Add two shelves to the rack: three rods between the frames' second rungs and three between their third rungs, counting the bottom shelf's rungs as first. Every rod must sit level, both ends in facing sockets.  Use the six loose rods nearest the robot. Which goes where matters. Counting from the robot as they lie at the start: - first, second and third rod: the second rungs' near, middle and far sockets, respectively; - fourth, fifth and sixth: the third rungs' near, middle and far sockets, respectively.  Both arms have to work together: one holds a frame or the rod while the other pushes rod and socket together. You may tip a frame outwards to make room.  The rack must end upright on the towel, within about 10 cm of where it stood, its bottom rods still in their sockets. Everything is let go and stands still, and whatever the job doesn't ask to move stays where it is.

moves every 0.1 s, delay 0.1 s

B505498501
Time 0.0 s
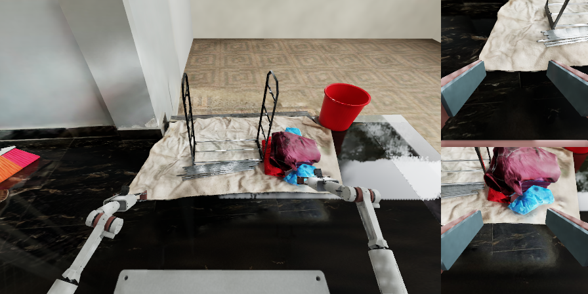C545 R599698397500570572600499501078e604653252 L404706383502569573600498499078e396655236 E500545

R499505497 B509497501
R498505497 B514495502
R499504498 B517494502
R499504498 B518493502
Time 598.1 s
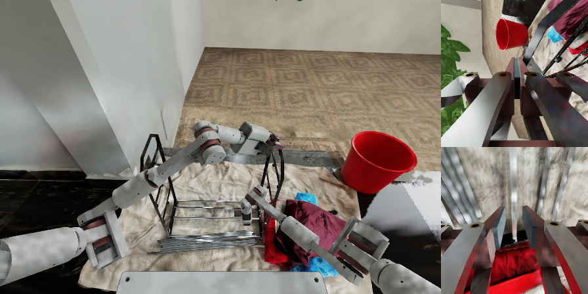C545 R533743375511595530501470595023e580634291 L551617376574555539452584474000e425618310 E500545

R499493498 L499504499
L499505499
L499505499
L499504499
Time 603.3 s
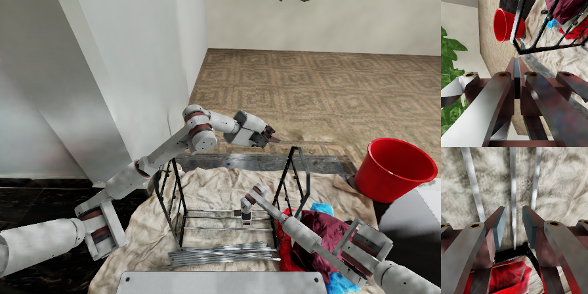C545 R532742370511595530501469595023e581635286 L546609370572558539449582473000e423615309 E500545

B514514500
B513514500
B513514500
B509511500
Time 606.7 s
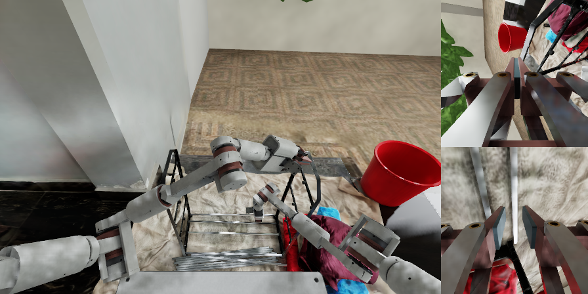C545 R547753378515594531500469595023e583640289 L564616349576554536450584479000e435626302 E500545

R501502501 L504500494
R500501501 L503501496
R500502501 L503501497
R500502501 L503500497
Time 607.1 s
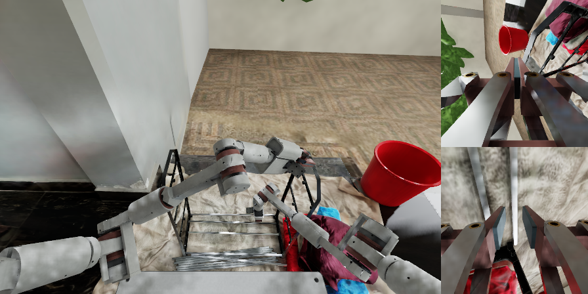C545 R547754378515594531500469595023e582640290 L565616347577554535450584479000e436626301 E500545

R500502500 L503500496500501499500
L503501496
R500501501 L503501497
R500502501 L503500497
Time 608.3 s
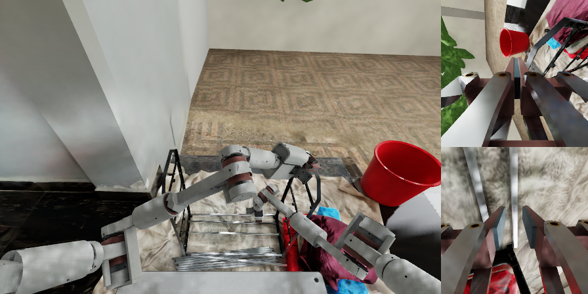C545 R548756379515594531501469595023e581639290 L568617343578553534451585480000e438627299 E500545

hold
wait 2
L502502505
L504504511
L504506513
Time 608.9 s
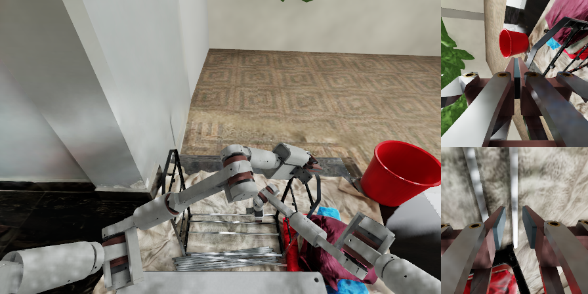C545 R548756379515594531500469595023e581639291 L569618345578553534451584480000e439627299 E500545

L504505512
L503505511
L502503507
L502503506
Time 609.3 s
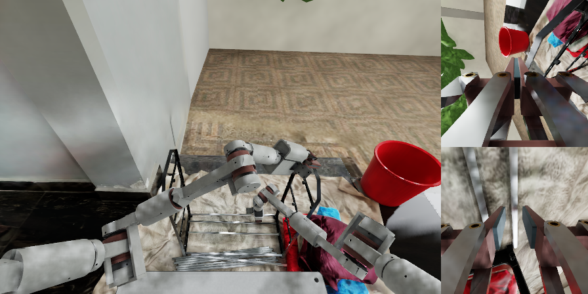C545 R548756379515594531500469595023e581639291 L571620350577554534450584480000e439626300 E500545

L503503507
L502504508
L502503507
L502503506
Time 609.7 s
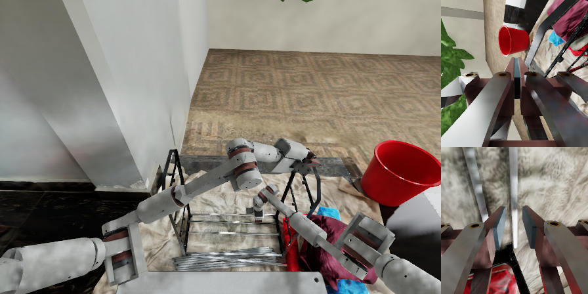C545 R548756379515594531500469595023e581639291 L572622352577554534450584480000e439626301 E500545

L502503505
L502503505
L501502505
L500503503
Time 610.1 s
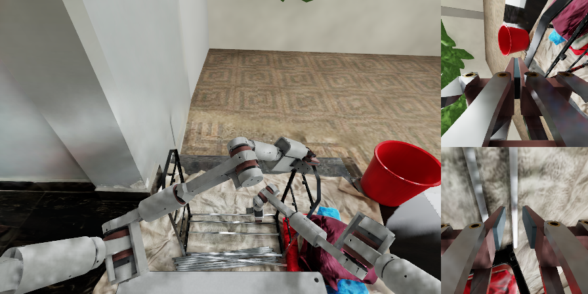C545 R548756379515594531500469595023e581639291 L572623355577554534450584480000e439625301 E500545

L500504501
L500504500
L500504500
L500504500
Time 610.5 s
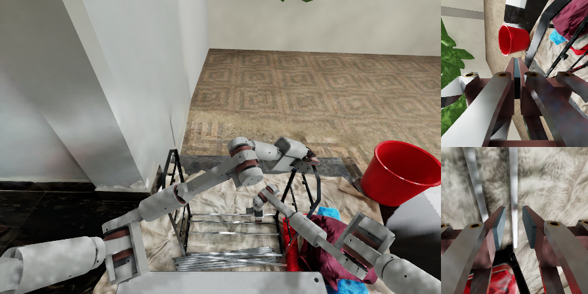C545 R548756379515594531500469595023e581639291 L573623355578553533451585480000e439625301 E500545

L499505500
L500503500
L499503500
L499504499
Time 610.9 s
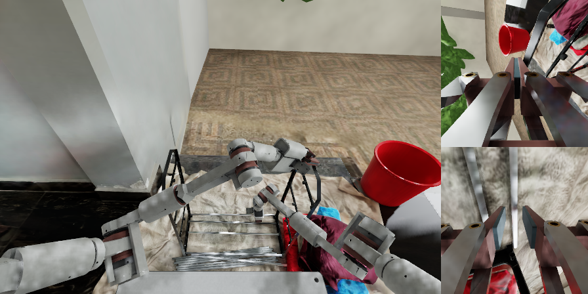C545 R548756379515594531500469595023e581639291 L573624355578553534452585480000e439626300 E500545

L499504499
L498505499
L498505499
L498505499
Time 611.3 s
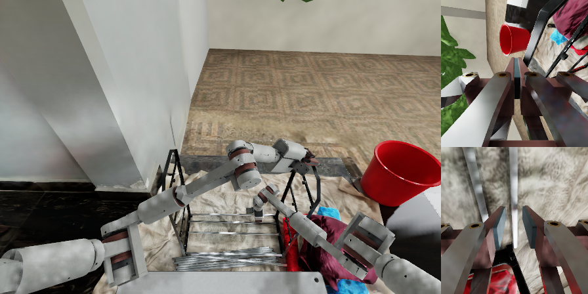C545 R548756379515594531500469595023e581639291 L573624355579552534452586480000e438627300 E500545

L499504500
L499503500
L499503500
L499503500
L500503499
L500503500
L499503500
L499503500
L499503500
L499503499
L499503499
L499503500
L500503500
R500502500500500500496 L500504500
R500503501 L499504499
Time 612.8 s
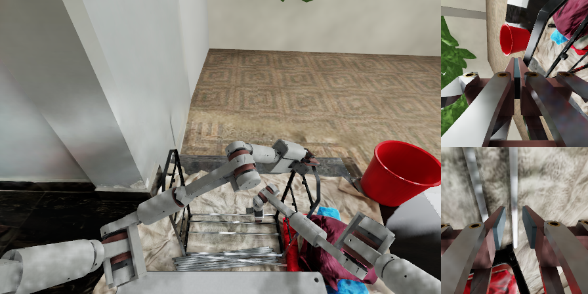C545 R548756379515594531500469595023e580639291 L573624355579551534453586480000e438627300 E500545

R500503501 L499504499
R500503501 L499504500
R501503501 L499505500
R500503501 L499505499
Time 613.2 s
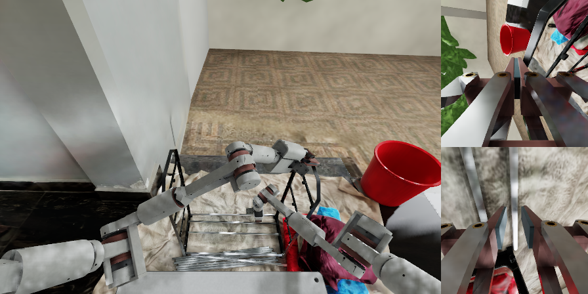C545 R548758379515594531500469595020e579638291 L573624355579551534453586481000e438627300 E500545

R500503501 L499505499
R500503501 L498505499
R501503501 L498505499
L499504499
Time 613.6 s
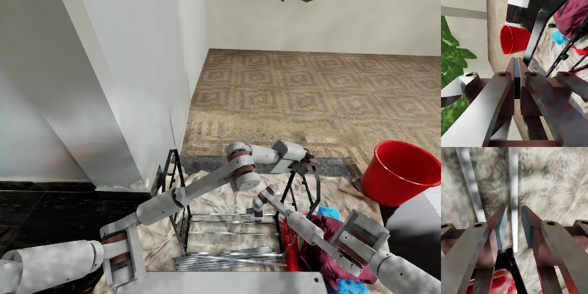C545 R548759380515594531500469595020e577638292 L572624355579551534453586481000e438627300 E500545

L499504500
L499505499
L499505499
L499504500
L499504500
L499505499
L499505499
L499504500
L499504500
L499504499
L499505499
L499505500
L499504500
R500500499 L499504499
L499505499
L499504500
R500500499 L499504500
L499504499
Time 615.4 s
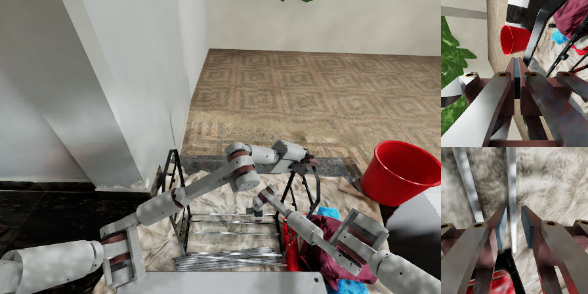C545 R548759380515594531500468595020e577638292 L572624355579551534453586481000e438627299 E500545

L499505499
L499505500
L499504499
L499504499
L499505500
L499504500
L499504499
L499505499
L499504500
L499504500
L499505499
L499505499
L499504499
R500500500500500500495 L499504500
R500500500500500500495 L499504500
R500500500500500500495 L499505499
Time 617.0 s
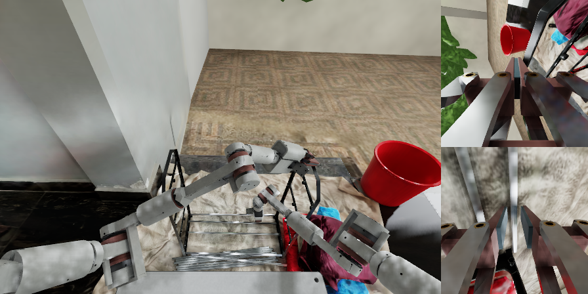C545 R548759380515594531500469595016e577638292 L572624355579551534453586481000e438627299 E500545

R500500500500500500495 L499505499
R499500500500500500495 L499504500
R500500500500500500495 L499504500
R500500500500500500495 L499505499
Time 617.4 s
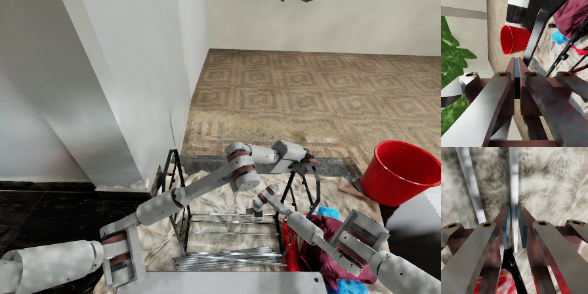C545 R548759380515594531500469595009e577638292 L572624355579551534453586481000e438627299 E500545

R500500500500500500495 L499505499
R500500500500500500495 L499504500
R500500500500500500495 L499504500
R500500500500500500508 L499505499
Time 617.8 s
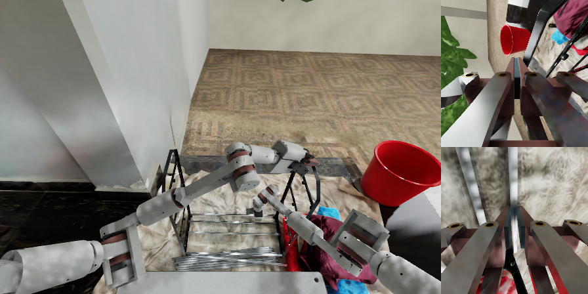C545 R548759380515594531501469595008e577638292 L572624355579551534453586481000e438627299 E500545

L499505499
L499504500
L499504500
L499505499
L499505499
L499504500
L499504499
L499504499
L499505500
L499505500
L499504499
L499504499
R500499500 L499505500
R500498500500500499500 L499505500
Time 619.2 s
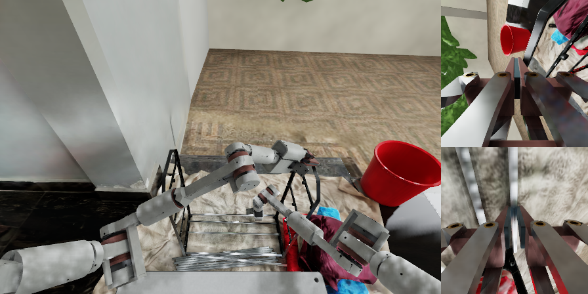C545 R548759380515594531500469595009e577638292 L572624355579551534453586481000e438627299 E500545

R500497500 L499504499
R500497500 L499504499
R500497500500500499500 L499504500
R500497500 L499505500
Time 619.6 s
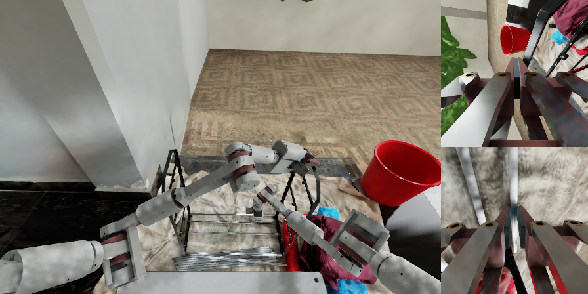C545 R548758380516594531500469595009e578638292 L572624355579551534453586481000e438627299 E500545

R500497500500500499500 L499505499
R500497500 L499504499
R500498500 L499504500
R500499500500500499500 L499504500
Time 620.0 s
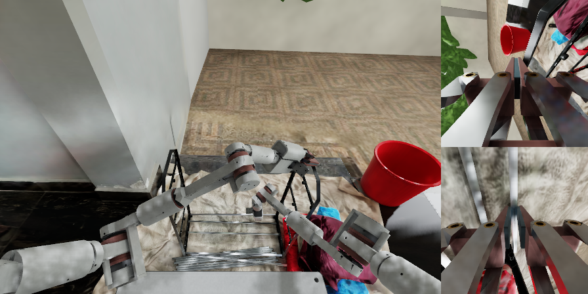C545 R548757380517594531500469595009e578638292 L572624355579551534453586481000e438627299 E500545

L499505499
R499499499 L499505499
L499504500
R500499500 L499505500
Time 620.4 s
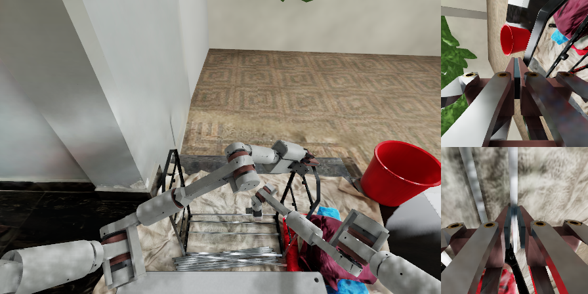C545 R548756379518593531500469595009e577638292 L572624355579551534453586481000e438627299 E500545

R499499499 L499505499
R499499499 L499504499
L499504500
L499504500
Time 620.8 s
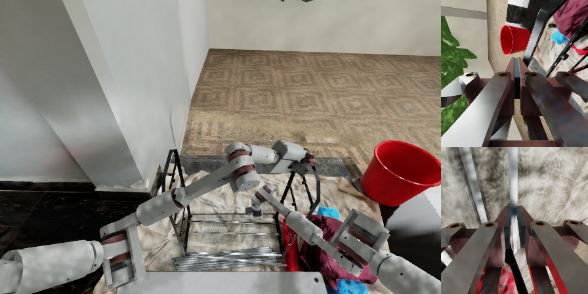C545 R548756380518593531500469595009e578638292 L572624355579551534453586481000e438627299 E500545

L499504499
L499505499
L499504500
L499504499
L499505499
L499505500
L499504500
L499504499
L499505499
L499504499
L499505500
R500499500 L499505500
R500499498500501499500 L499504499
R500500498 L499504499
R499500498 L499505500
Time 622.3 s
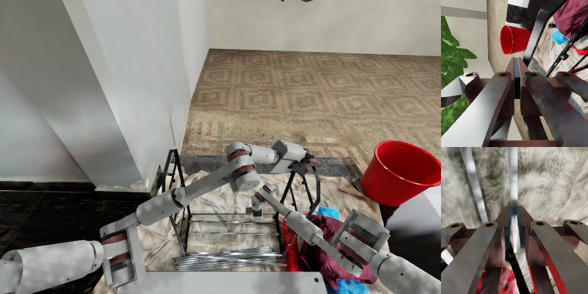C545 R548756379519593531500469595009e578638291 L572624355579551534453586481000e438627299 E500545

R500500498 L499505500
R501500497 L499504499
R500499498500501500500 L499504499
R500500498 L499505500
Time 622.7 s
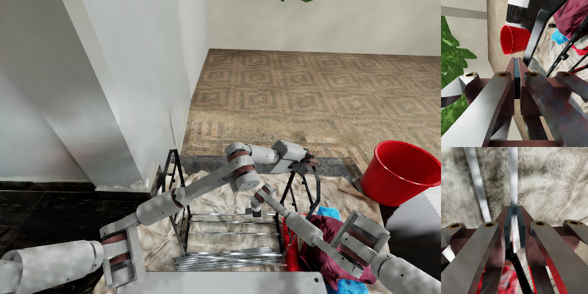C545 R548756378519593531501469595009e578638291 L572624355579551534453586481000e438627299 E500545

L499505500
L499504499
L499504499
L499505500
L499504500
L499504499
L499504499
L499505499
L499505499
L499504500
L499504500
L499505499
L499504499
L499504500
R500500500 L499504500
R500500499 L499505499
L499505499
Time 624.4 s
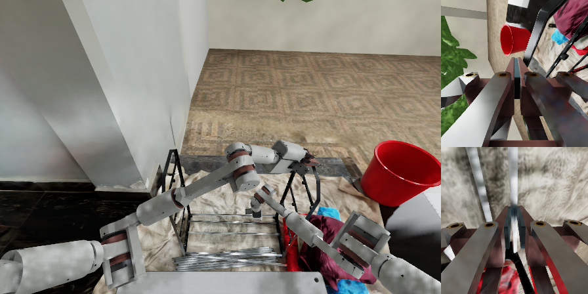C545 R548756378519593531502469595009e578639291 L572624355579551534453586481000e438627299 E500545

L499505500
R500500499 L499504500
R501500499 L499504499
L499505499
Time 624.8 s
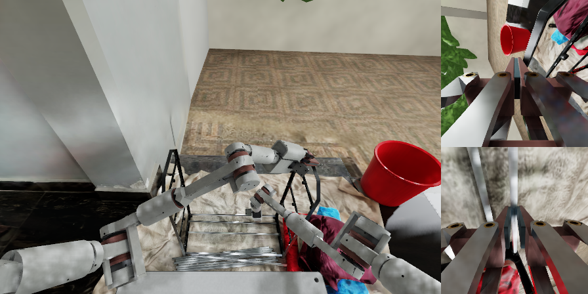C545 R548756377519593531502469595009e579639291 L572624355579551534453586481000e438627299 E500545

R502500500 L499505500
L499504500
R502500500 L499504499
L499505499
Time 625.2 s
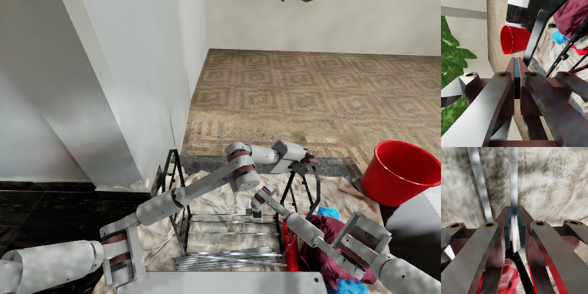C545 R548756378519593531501469595009e579639290 L572624355579551534453586481000e438627299 E500545

L499505500
L499504500
L499504499
L499505499
L499505500
L499504500
L499504499
L499505499
L499505500
L499504500
L499504499
L499504499
L499504500
L499505500
L499505499
L499504499
R500500499 L499504500
L499505500
L499505499
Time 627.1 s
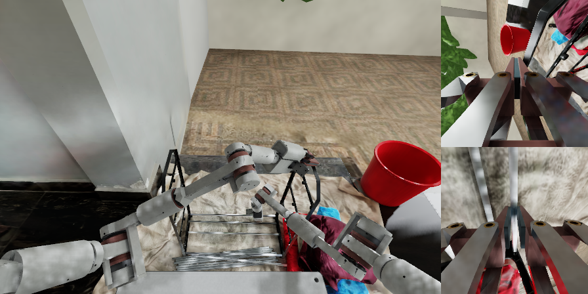C545 R549756377519593531502469595009e580639290 L572624355579551534453586481000e438627299 E500545

R500500500 L499504499
L499504500
R501500500 L499505500
L499505499
R501500500 L499504499
R501500500 L499504499
L499504499
L499505500
L499505500
L499504499
L499504499
L499505500
L499504500
L499504499
L499504499
L499504500
L499505500
L499505499
L499504499
R500500500500501500514 L499504500
R500500500500501500510 L499504500
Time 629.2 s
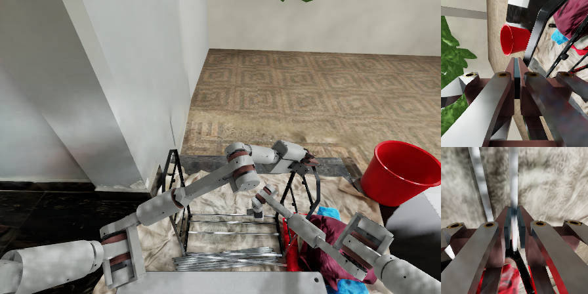C545 R549756377519593531501469595012e580639290 L572624355579551534453586481000e438627299 E500545

R500500500500500500506 L499505499
L499505499
L499504500
L499504500
L499505499
L499505499
R499499500 L499504500
R499499499 L499504499
R498494498 L499505499
